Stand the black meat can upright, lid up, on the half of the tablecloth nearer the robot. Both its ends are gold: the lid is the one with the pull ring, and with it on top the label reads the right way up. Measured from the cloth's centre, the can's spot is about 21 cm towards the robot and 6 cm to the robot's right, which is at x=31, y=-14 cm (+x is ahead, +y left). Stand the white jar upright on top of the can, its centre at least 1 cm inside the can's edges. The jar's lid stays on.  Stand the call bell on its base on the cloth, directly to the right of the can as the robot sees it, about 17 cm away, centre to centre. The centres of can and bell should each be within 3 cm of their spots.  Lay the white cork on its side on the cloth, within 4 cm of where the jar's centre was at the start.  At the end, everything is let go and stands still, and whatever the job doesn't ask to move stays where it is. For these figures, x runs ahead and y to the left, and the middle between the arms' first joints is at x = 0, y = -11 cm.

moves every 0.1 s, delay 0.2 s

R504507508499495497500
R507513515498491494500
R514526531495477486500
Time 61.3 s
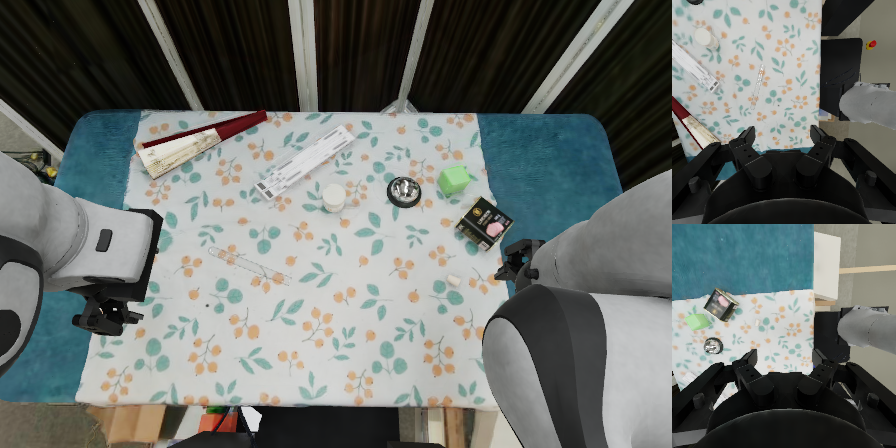C568 R559629271500600497492497400085e551542156 L435626281502600501494501400085e426542162

R519537544492465478500
R520544552487455474500
R518547555483449473500
R516546555479445475500
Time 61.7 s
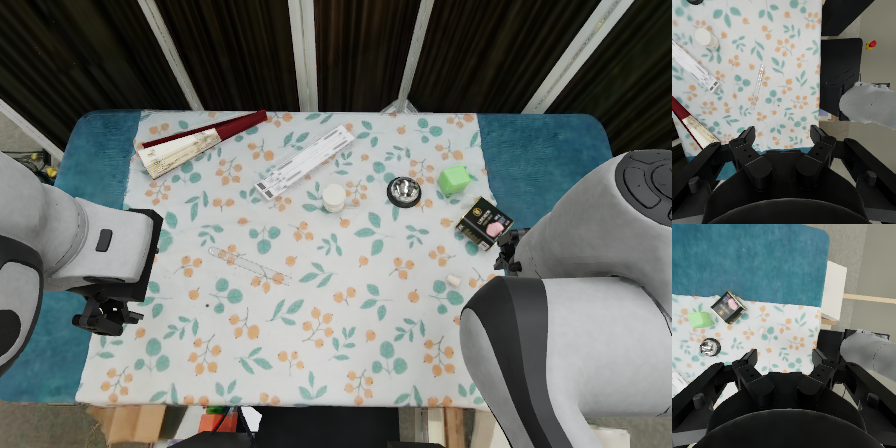C568 R566636279520598496518492402085e551538167 L435626281502600501494501400085e426542162

R516544554477444477500
R516541553475443479500
R516540552474443481500
R515539551472443483500
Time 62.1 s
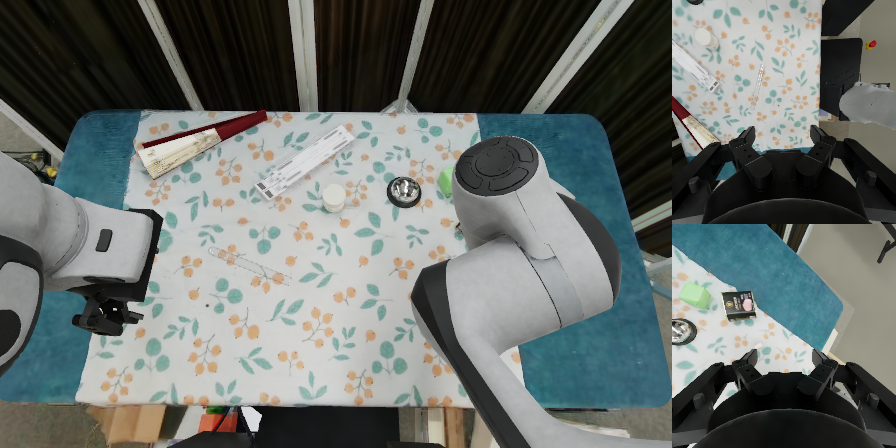C568 R572648293548588495561463430085e551535191 L435626281502600501494501400085e426542162

R515540551471443484500
R515542552470443485500
R517545552469444486500
R520551551470447488500
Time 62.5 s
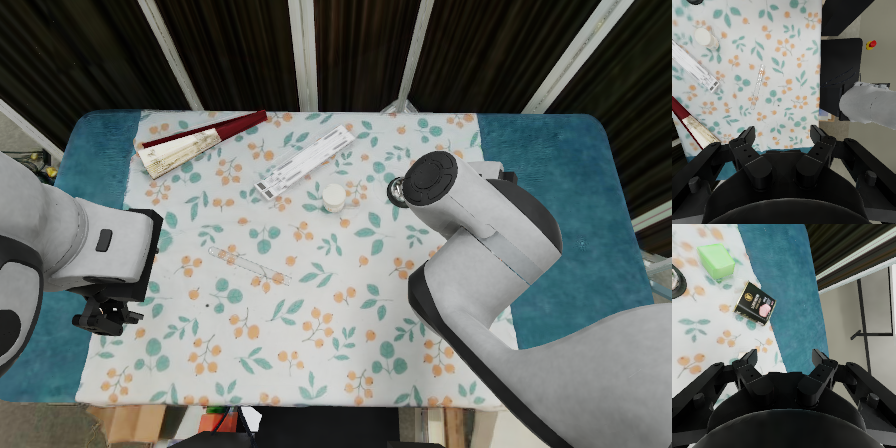C568 R577658306563578505578438487085e553537210 L435626281502600501494501400085e426542162

R522555551470451490500
R519551541476463493500
R515545532482473495500
R509530521489483497500
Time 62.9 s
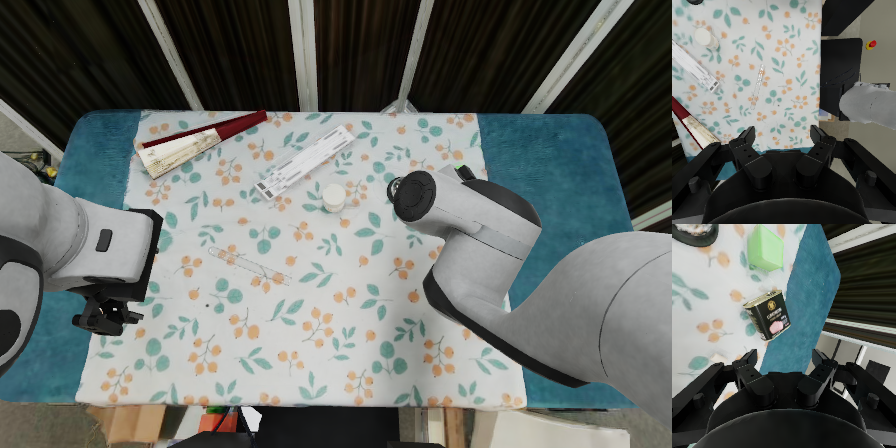C568 R583672319566574515563435542085e555542225 L435626281502600501494501400085e426542162

R504517514494490498500
R501507509497494499500
R501502507498496500500
R501501505499497500500
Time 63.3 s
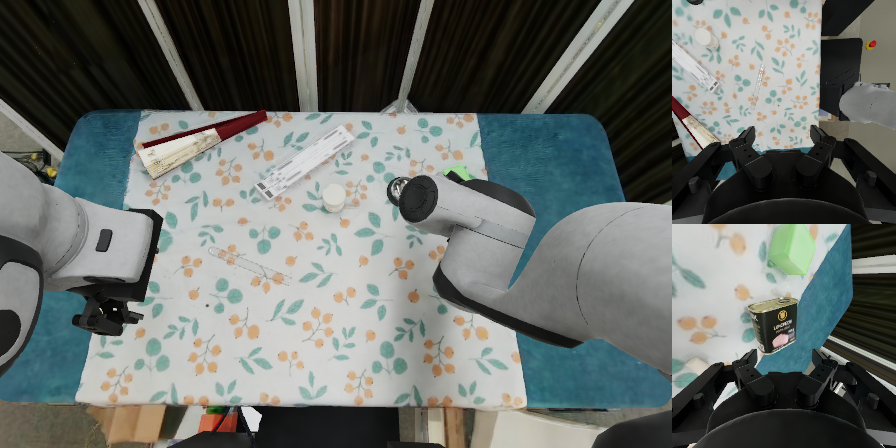C568 R585679323566574517556438554085e557546233 L435626281502600501494501400085e426542162

R501502504499497500500
R501503503
R501503501
R502503501
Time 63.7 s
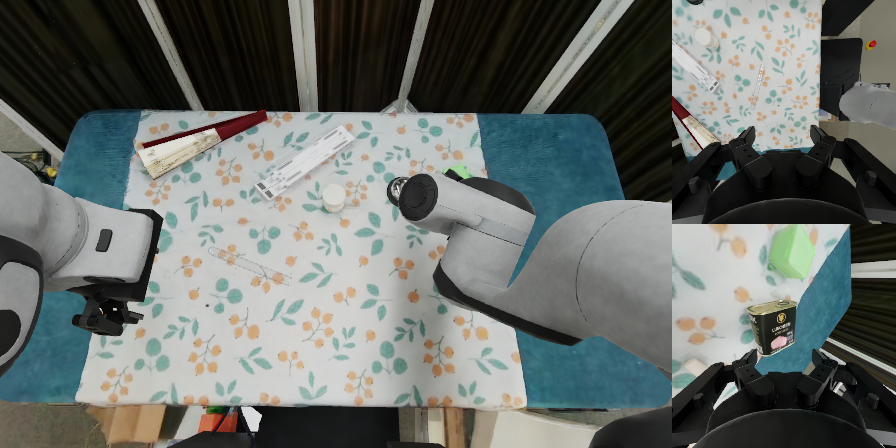C568 R585678324565574518555438556085e557546233 L435626281502600501494501400085e426542162

R501502501
hold
hold
hold
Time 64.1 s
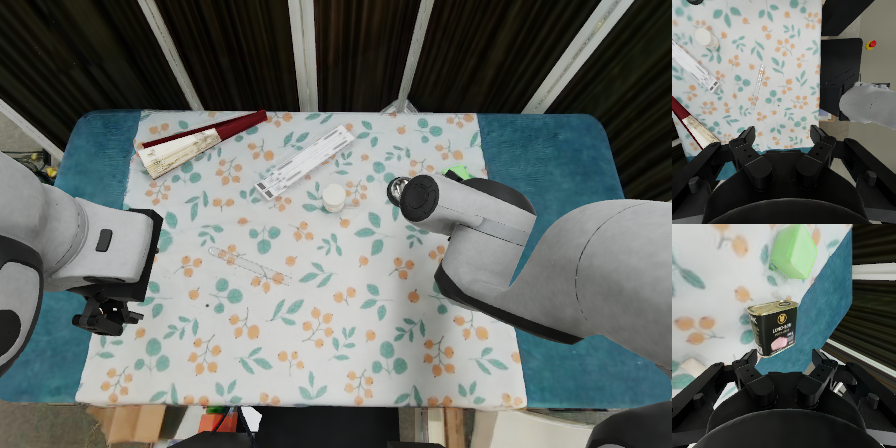C568 R585679324565574518555438557085e557547234 L435626281502600501494501400085e426542162

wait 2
R501509500
R502518501
R504530503
R505539505
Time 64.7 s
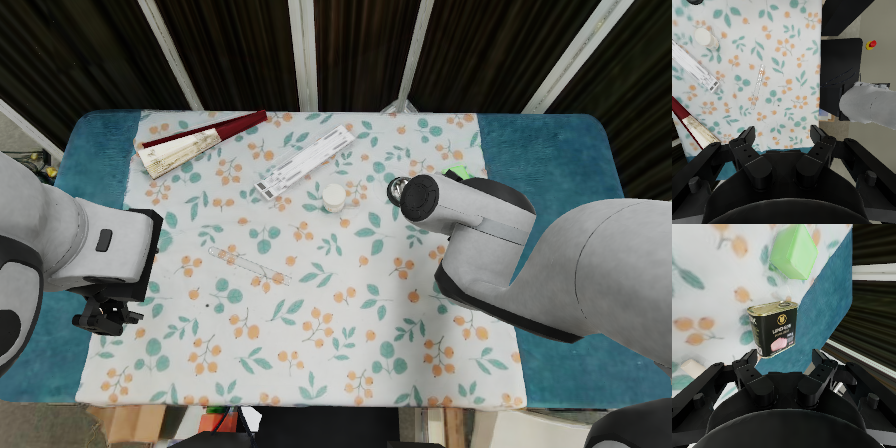C568 R585680324565574518554439558085e557548236 L435626281502600501494501400085e426542162

R505537507
R504533508
R504524509502502500500
R503518509503502500500
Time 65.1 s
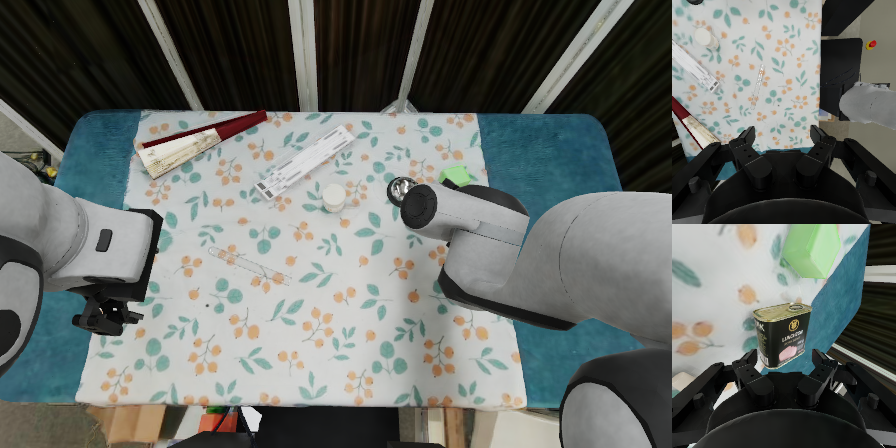C568 R587690325565574517553440559085e558552241 L435626281502600501494501400085e426542162

R502510507503502500500
R501505505503502501500
R500503504503502501500
R499502503503502501500
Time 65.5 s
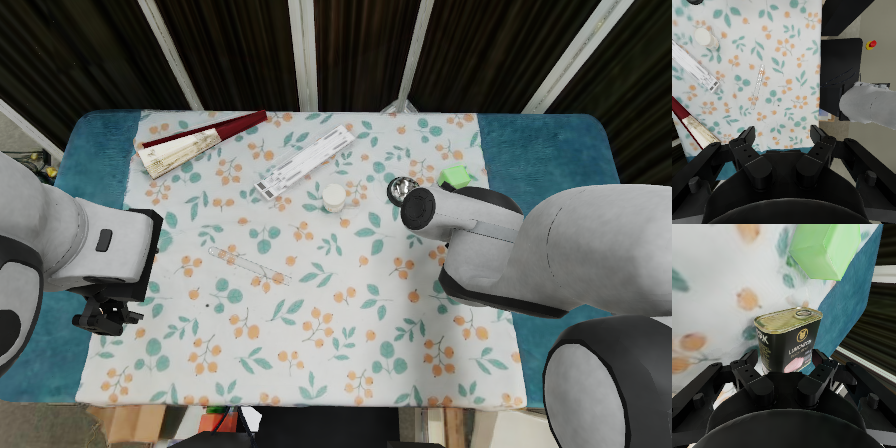C568 R588694326565574517553439559085e559555245 L435626281502600501494501400085e426542162

R499502502503502500500
R499503501503502500500
R499503501
R499503500
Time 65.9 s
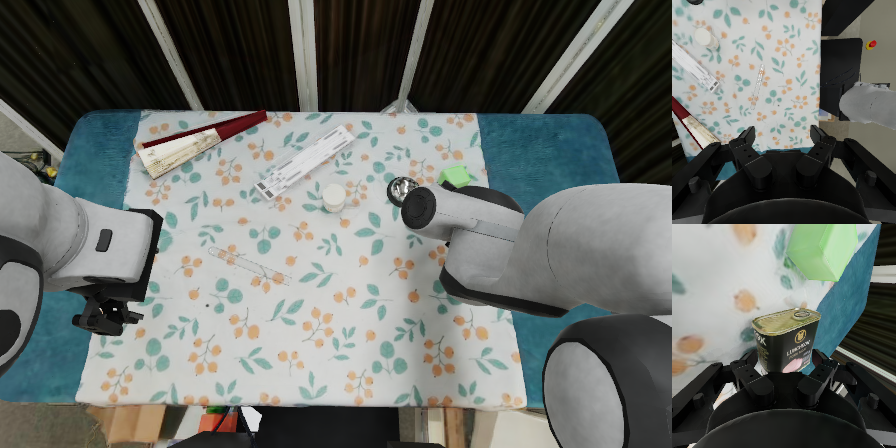C568 R588694327565574518553439558085e559555245 L435626281502600501494501400085e426542162

R499502500
R498501501
R498500501
R498500501
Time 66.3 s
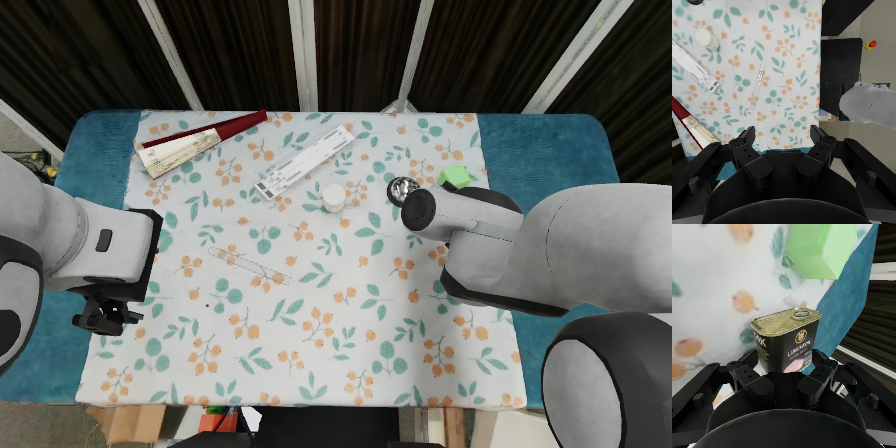C568 R589695327565574518554438557085e559556245 L435626281502600501494501400085e426542162

R498499500
R498499500
R498499500
hold
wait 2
